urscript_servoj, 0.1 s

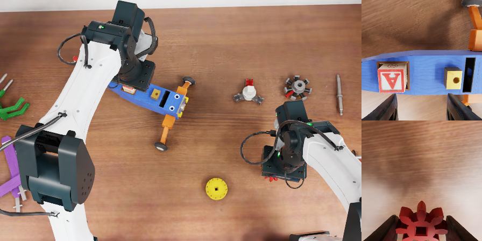R joints 5 84 43 -52 -6 15, 202 -213 47, -7 10 -99, -19 -98 -8, 43. L joints -16 117 106 -68 3 6, 418 120 152, 16 -11 -98, -37 -93 4, 46. Camera 24 20 904, 36 0 -93, -3 -100 -1
servoj([0.0820, 1.4744, 0.7497, -0.9021, -0.0960, 0.2682]) # right
rq_move(139) # right
servoj([-0.2792, 2.0344, 1.8423, -1.1845, 0.0516, 0.0991]) # left
rq_move(132) # left

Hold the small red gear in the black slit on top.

servoj([-0.0193, 1.5136, 0.8556, -0.9823, -0.2112, 0.2463]) # right
rq_move(255) # right
servoj([-0.3559, 1.9069, 1.7745, -1.1172, 0.1174, -0.0584]) # left
rq_move(141) # left
